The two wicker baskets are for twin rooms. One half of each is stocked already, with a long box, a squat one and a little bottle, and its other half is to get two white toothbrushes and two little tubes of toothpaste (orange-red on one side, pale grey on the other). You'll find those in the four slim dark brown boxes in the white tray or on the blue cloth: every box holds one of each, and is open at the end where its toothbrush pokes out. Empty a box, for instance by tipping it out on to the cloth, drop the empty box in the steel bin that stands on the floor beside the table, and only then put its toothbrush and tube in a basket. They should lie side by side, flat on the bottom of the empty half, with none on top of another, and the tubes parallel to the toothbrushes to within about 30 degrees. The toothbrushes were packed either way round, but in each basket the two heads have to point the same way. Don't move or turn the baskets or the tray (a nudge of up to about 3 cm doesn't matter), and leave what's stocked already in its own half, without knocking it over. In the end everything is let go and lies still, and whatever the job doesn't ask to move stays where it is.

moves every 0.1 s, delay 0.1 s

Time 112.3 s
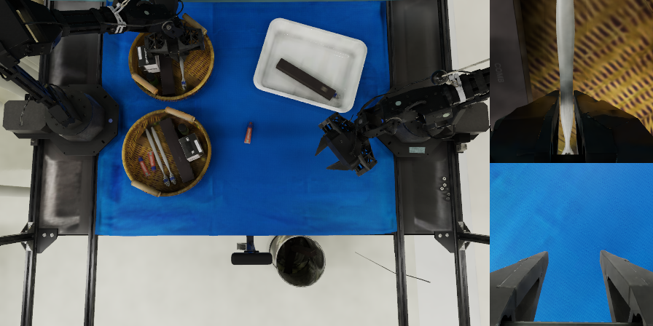C582 R550710283454582467442501581038 L454733357501600502599498514009

R491507543507519490500 L493509497498499503506
R491507543506519490500 L495501498
R492508543506520489500 L498491499
R492508541505519489500 L499476499
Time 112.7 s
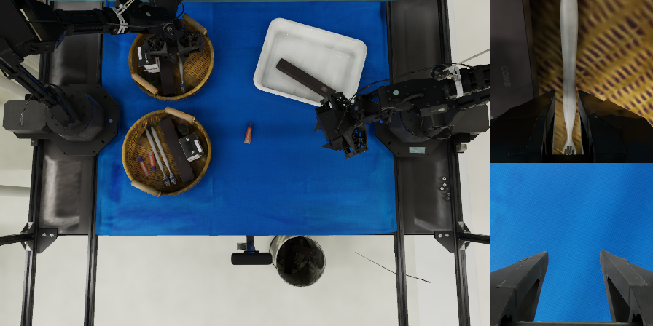C582 R548711299458590485467500594038 L451735356497600500599503514015

R492509539504517489500 L501462501
R492508530503513491500 L504461503
R493508528502513491500 L508459501501500497500
R493508530501514491500 L510457498
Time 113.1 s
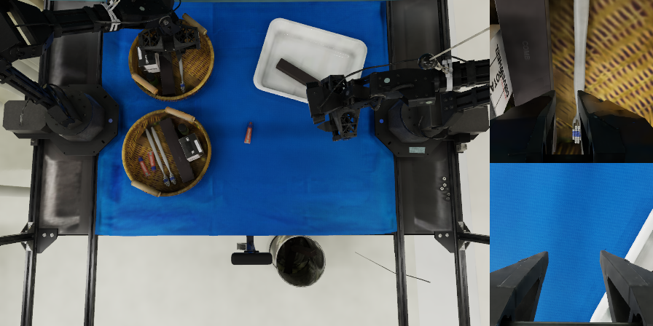C582 R547711309464593494484500599038 L450726355496600499599504514015

R493508529501513491500 L511458497502501497500
R493508530501513491500 L520468488502502498500
R493508531501514491500 L528476478502504498500
R493508530500513491500 L530481475502505498500
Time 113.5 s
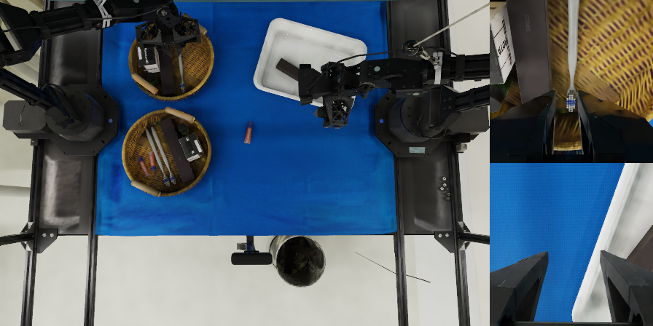C582 R546712318472596500500500600038 L454716353496600499599504515015

R494508529500512491500 L530488474501505498511
R494508528500512492500 L532492473501505498511
R494508528499513492500 L534496470501505499507
R494507522500509493500 L526497477501504499500
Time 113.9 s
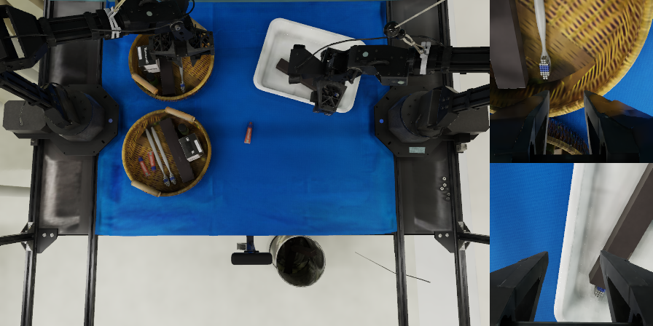C582 R545713327480598503516500599038 L463713344497600500599503510025

R494508523499509493500 L526496477501504499500
R494509524499510493500 L530496476501504499500
R495509528498512492500 L533497470500505499500
R495508522499509494500 L526496475500505498500
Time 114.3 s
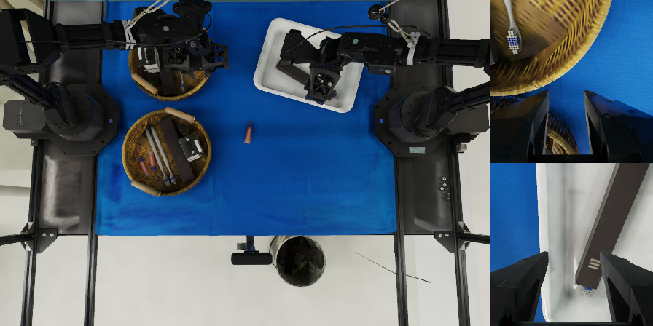C582 R543713335488599503530501595038 L473713335497600500600503506025

R495512520499509494500 L526496476500504498500
R495516519499510494500 L529496474501504499500
R496518521498512492500 L533496469501505499500
R497515518498509494500 L526496474500504498500
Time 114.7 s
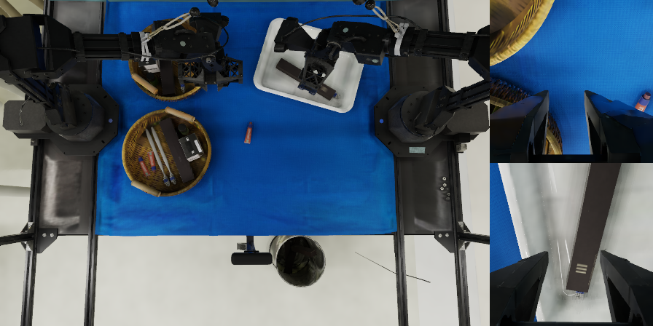C582 R543715340493600502540501591038 L480713328497600500600503502025

R497514514499507495500 L526495475500504498500
R497515511499505496500 L529495474500503498500
R496517510499505496500 L533495468500504498500
R497514509499504496500 L525495473501504498500
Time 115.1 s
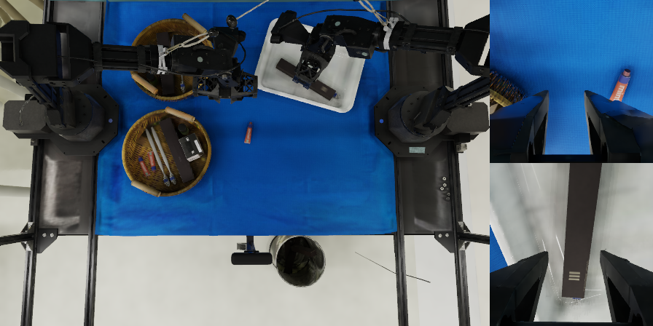C582 R542718343497600501548501588038 L489714320497600500600503499025

R496511507500503497500 L525499474501505498500
R498509505 L528503474500505498500
R497507505 L528506474500505498500
R498508504 L522514476500504499500
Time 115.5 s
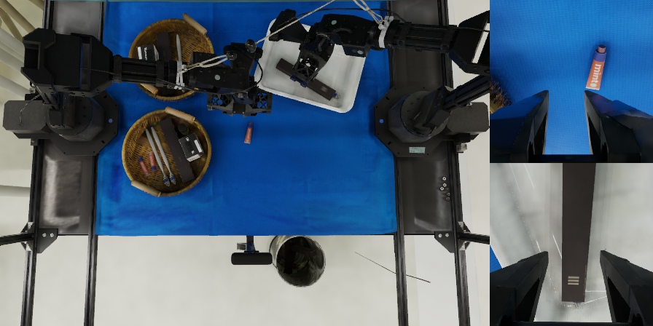C582 R542719344499600500551500586038 L497716312497600501600503494025

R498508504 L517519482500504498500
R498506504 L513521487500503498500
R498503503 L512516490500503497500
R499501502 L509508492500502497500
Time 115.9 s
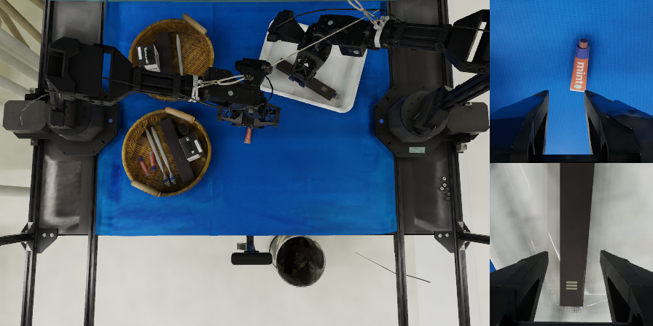C582 R541721345500600500551499586038 L502726307496600501599504490025

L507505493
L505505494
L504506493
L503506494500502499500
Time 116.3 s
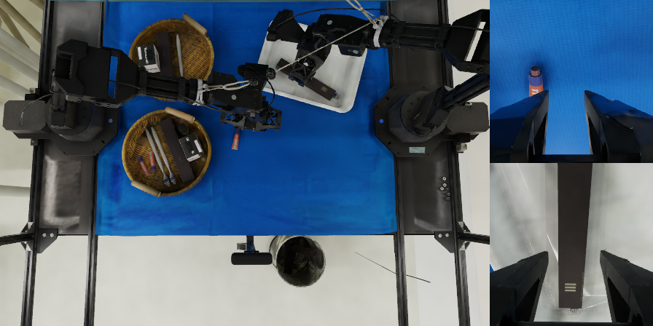C582 R541721345500600501551499586038 L503729307498600501599502490025

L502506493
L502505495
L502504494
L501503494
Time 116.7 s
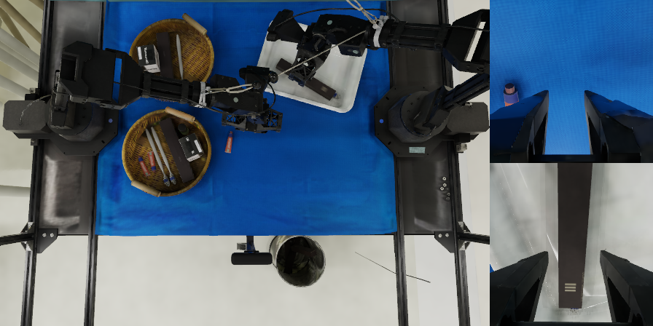C582 R541721345500600501551499586038 L504732306498600501599502490025

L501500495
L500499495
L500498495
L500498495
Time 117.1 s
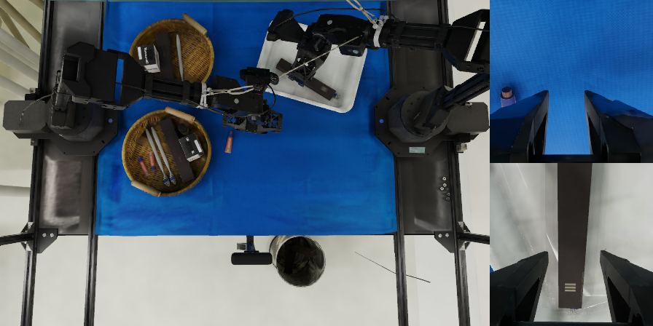C582 R541721345500600501551499586038 L504733306498600501599502490025

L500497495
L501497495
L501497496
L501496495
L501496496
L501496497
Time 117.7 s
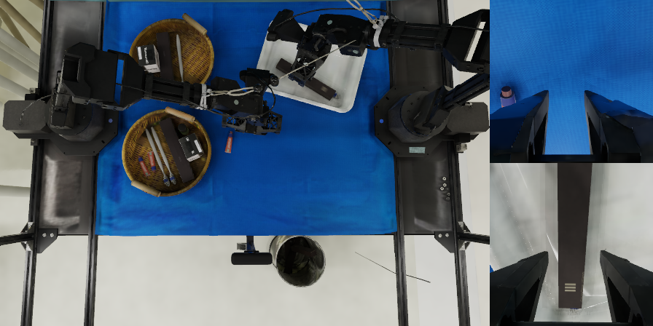C582 R541721345500600501551499586038 L504733305498600501599502489025

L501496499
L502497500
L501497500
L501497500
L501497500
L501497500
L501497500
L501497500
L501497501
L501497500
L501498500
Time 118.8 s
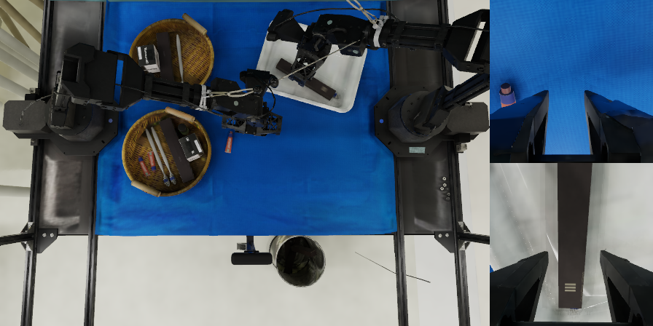C582 R541721345500600501551499586038 L504733305498600501599502489025

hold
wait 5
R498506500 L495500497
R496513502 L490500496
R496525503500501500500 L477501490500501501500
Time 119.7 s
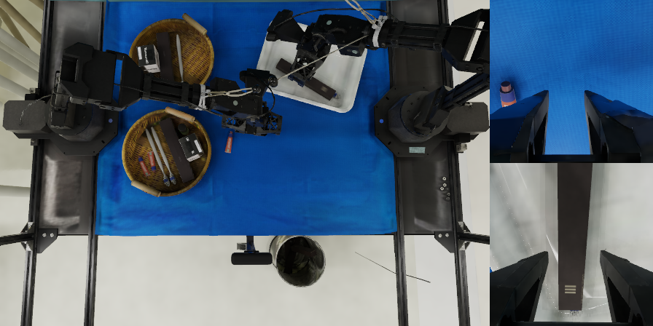C582 R541722346500600501551499586038 L504732305499600501599501488025

R497534503 L467504486
R500534502 L465506485
R502530500 L467508486500501501500
R503519499 L477516492
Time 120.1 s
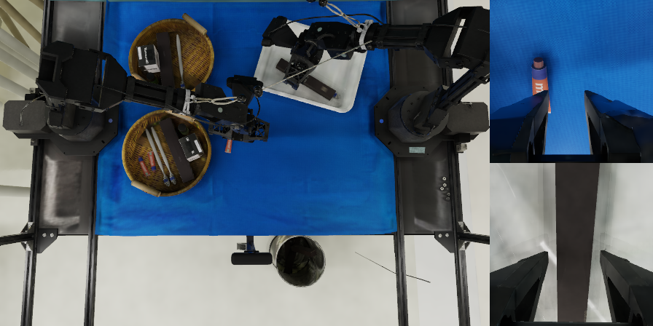C582 R538733347499600501552499586038 L494732299500600501599500487025

R504511498 L486521497
R505505499 L491525500
R505503498 L492527500501500503500
R505503498499501499462 L492525500501500504500
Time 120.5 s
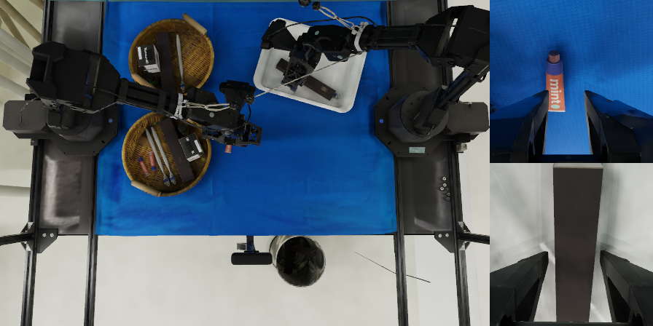C582 R538735347499600501552499586038 L492735298502600500599498486025

R505503498499501499462 L491521501501500504500
R504502499499501499474 L491518501501499504500
R504502499499500499475 L492516502500499504500
R503493499499500499475 L491516501500500505474
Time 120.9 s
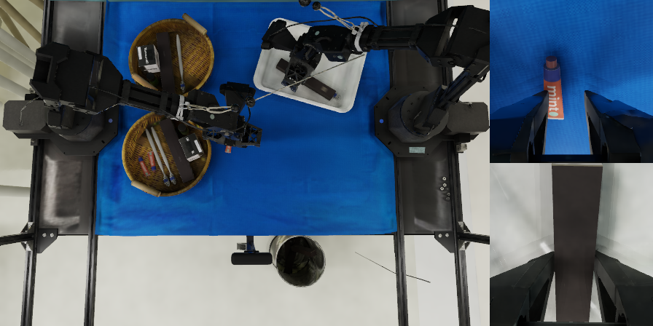C582 R539735347499600501552500585026 L493736298503600501599497486025

R502485500 L490516501500500505474
R502471500 L491515501501500505488
R497457501 L491513501501500504500
R493454503502500503490 L495508501
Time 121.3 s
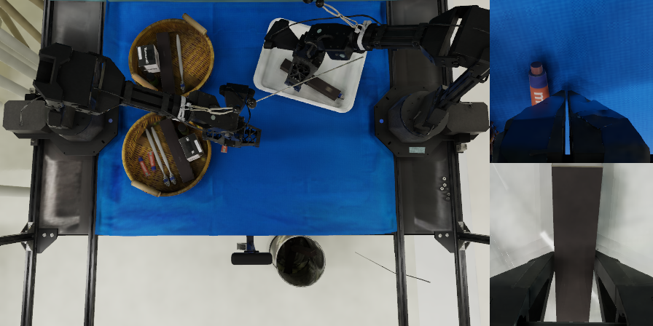C582 R542730346504600498552499585026 L492738298501600501599499486000

R492458503502500504490 L495506501
R492463504502500504490 L495504501
R492472504502500504490 L495491501
R492481504502500503490 L495480501
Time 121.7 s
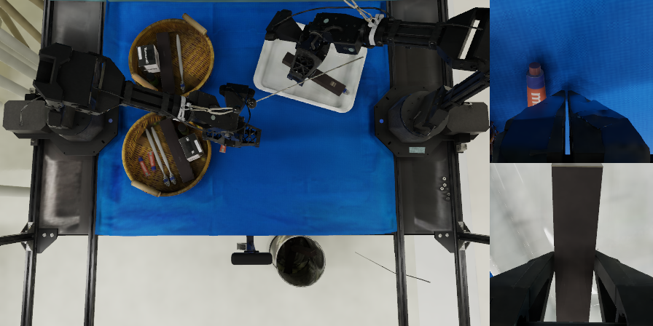C582 R542722346503600498553500585026 L491738298500600501599500486000

R492487503502500503490 L498475501
R492488503502500503490 L503471500
R492488503502500504490 L507470499499500497500
R492488503502499504490 L508471499499500496500
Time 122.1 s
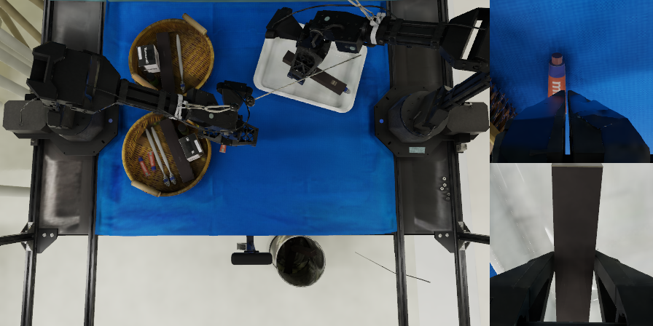C582 R541720346503600498553500585026 L488734298495600502599505486000

R494491502502500503490 L508474499499500496500
R496495501 L508477500499500496500
R498497500 L507479499500500497500
L507480499500500497500
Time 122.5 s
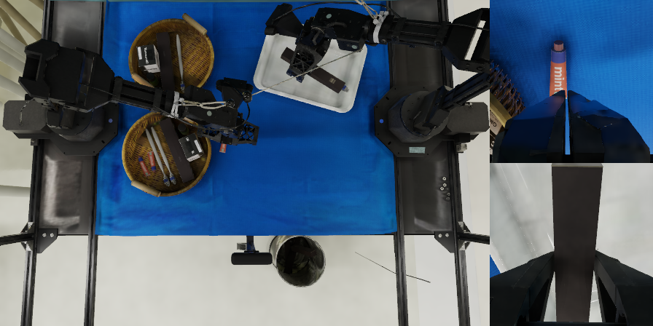C582 R540718347501600500553500585026 L488729298495600501599505486000

L507482500500500496500
L506482500499500496500
L507482500499500496500
L506485500500500497500
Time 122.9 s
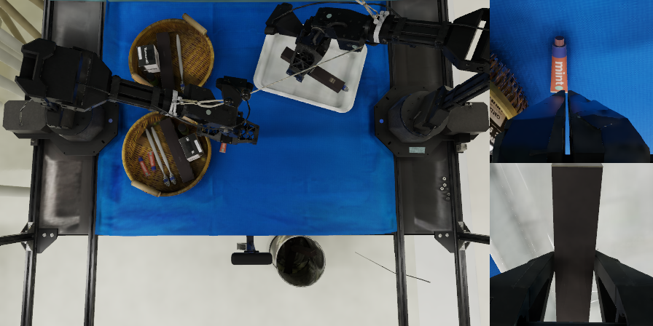C582 R540718347500600500553500585026 L488727298495600501599505486000

L507486499499500496500
L507488500499500496500
L507488500500500496500
L506488499500500497500
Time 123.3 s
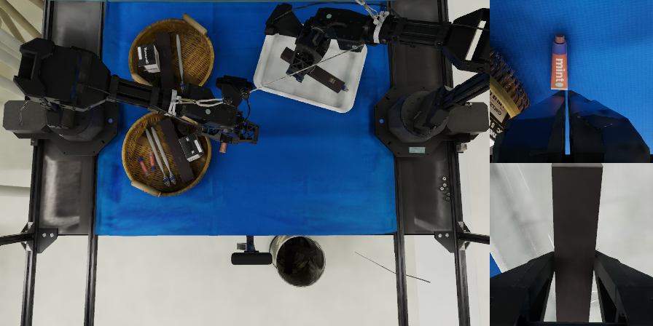C582 R540718347500600500553499585026 L489726298495600501599505486000

L506488500500500497500
L505491500
L504495501
L502497500
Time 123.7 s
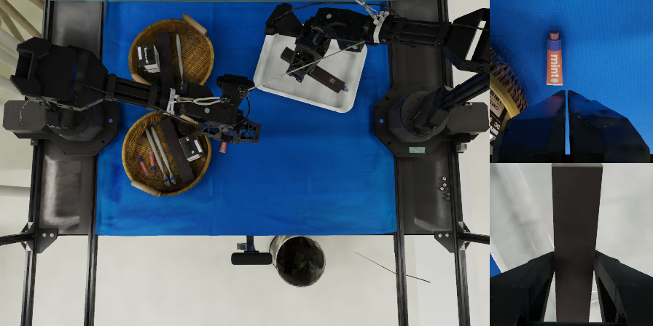C582 R540718347500600500553499585026 L490724298498600501599503486000

hold
hold
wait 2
L498503501499501501525
L497505501498501503525
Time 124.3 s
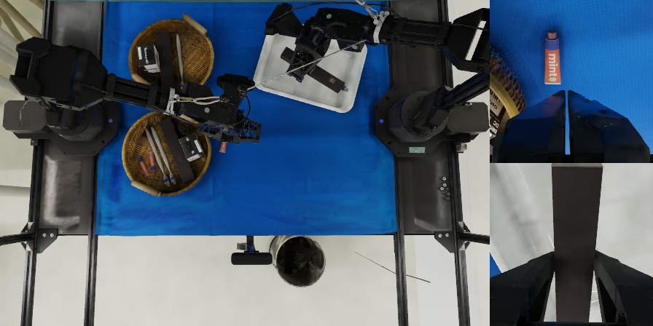C582 R540718347500600500553499585026 L490723298498600501599502486004

L492511502497503507517
L490517505497504511500
L490521505497503511500
L491521505498502509500
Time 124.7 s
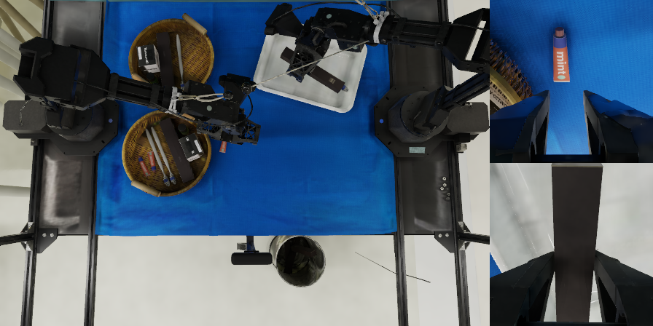C582 R540718347500600500553499585026 L488724298492600498598507481024

L495523504499501506500
L496527502499500504500
L497532502499499503500
L496535502500500503500
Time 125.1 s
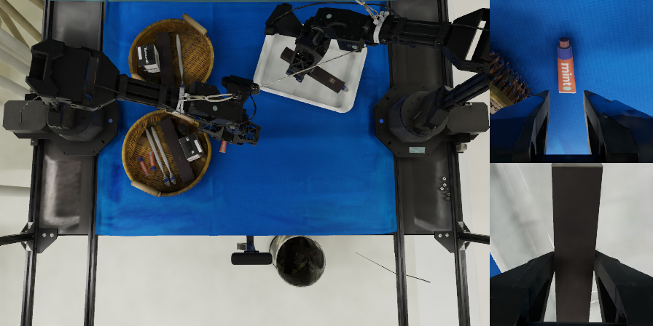C582 R540718347500600500553499585026 L488729298488599497597511480024

L493533503500499504500
L492530503500500504500
L491523503500500504500
L491518503500500504500
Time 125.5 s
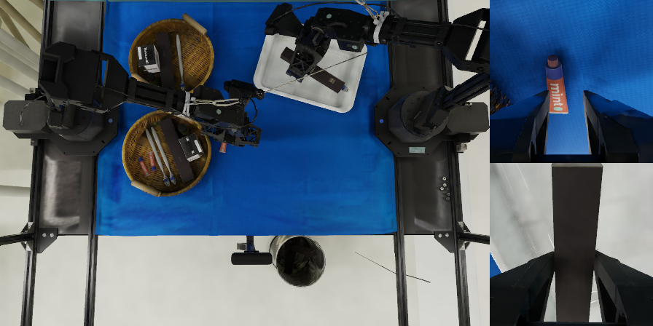C582 R540718347500600500553499585026 L489736298489599497597510480024

L492514503500499504500
L491513503500499505500
L491513503500499505476
L492512503500499504476
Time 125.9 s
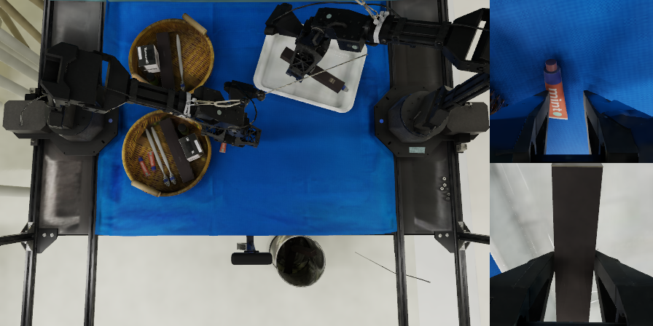C582 R540718347500600500553499585026 L488737298488599497597511480018

L494511502500500503489
L493512503
L493511502
L493511502500499503500
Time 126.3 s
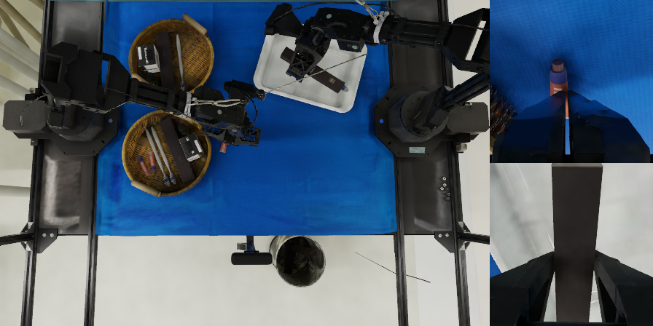C582 R540718347500600500553499585026 L488737298488599497597511480000

L493511502500499503500
L493511502500499503500
L493508502500499503500
L493506502500500503500
L494494502501500502500
L494482502501500500500
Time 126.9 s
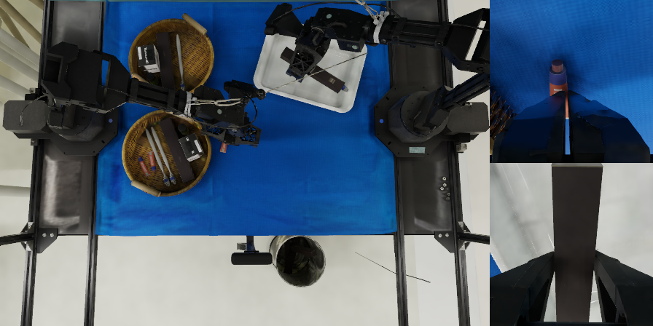C582 R540718347500600500553499585026 L488737298488599496597511480000

L495467502502500496500
L499452501503500490500
L500458499503500489500
L499470498503500491500
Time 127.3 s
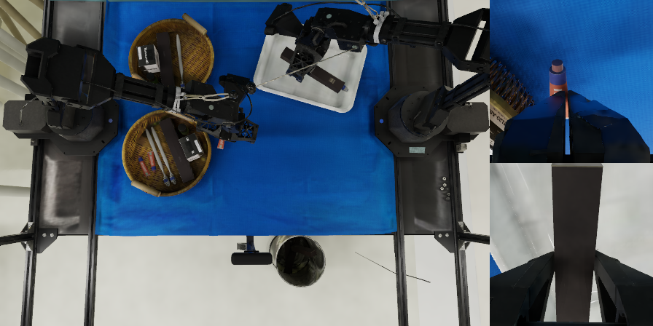C582 R540718347500600500553499585026 L487728300493600499598507480000

L498485497502501495500
L499492497
L499495497
L499495498
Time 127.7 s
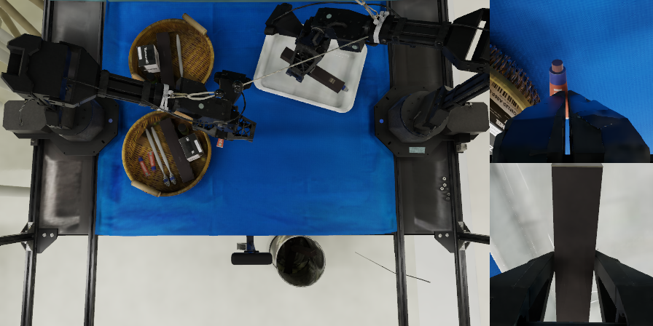C582 R540718347500600500553499585026 L487723300498600501598503480000

L499496497
L499496497
L500496498
L500498499
hold
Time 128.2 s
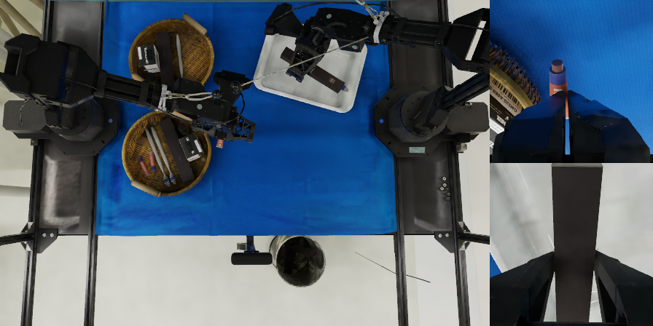C582 R540718347500600500553499585026 L487722299499600501598502480000

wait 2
L504503499
L508505498
L518512496
L527519494
L531523493
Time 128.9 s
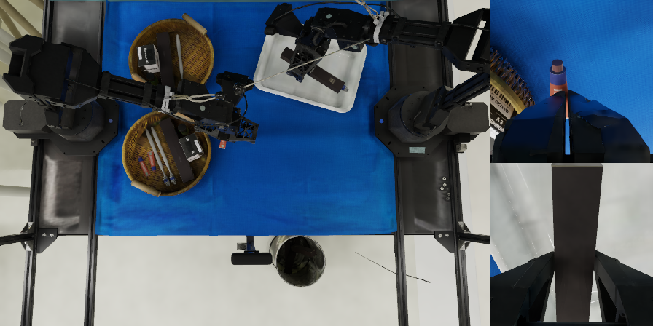C582 R540718347500600500553499585026 L491724298499600501598501480000

L531523493
L523517495
L516518496
L514518497
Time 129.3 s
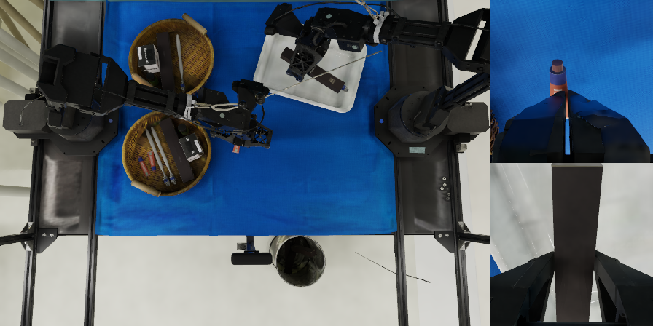C582 R540718347500600500553499585026 L499730297499600501598501480000

L511516497
L507513499
L505512499
L503510500
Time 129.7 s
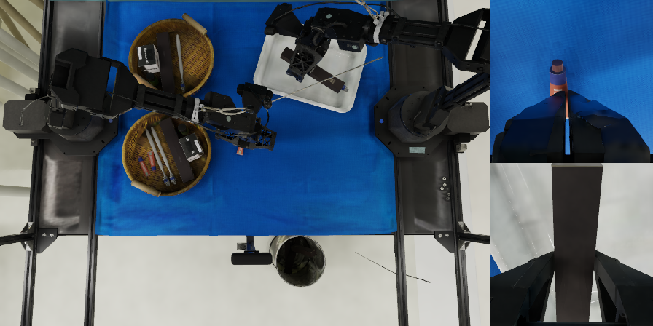C582 R540718347500600500553499585026 L501733296499600501598501480000

L503508500
L502506500
L502506500
L502505500500500501526
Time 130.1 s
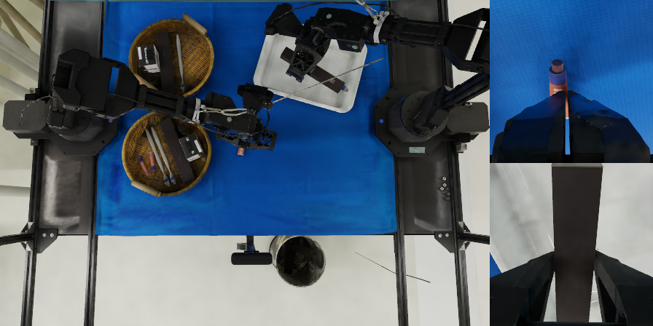C582 R540718347500600500553499585026 L501734296499600501598501480000

L502505500500499501526
L503503500500499500517
L502501500
hold
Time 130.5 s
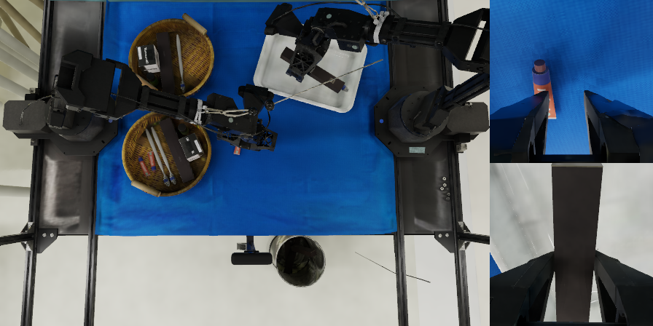C582 R540718347500600500553499585026 L501735296499600501598502480025

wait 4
L499499500
L500498500
L498492501
L496488501
L496484501
